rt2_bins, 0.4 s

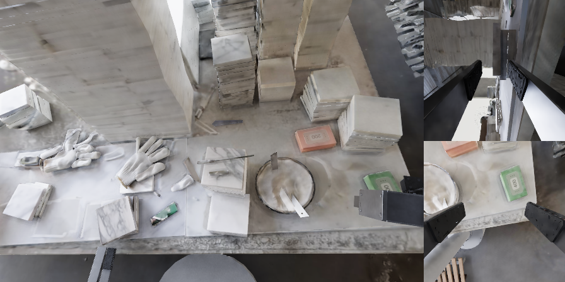R 392 -428 142, 26 1 -97, -2 -100 -1, 94. L 203 204 37, 100 7 0, 0 0 -100, 39. Camera 248 -172 696, 41 20 -89, 16 -98 -15

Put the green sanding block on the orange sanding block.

0 128 128 128 128 128 128 0 113 167 153 128 138 100 93
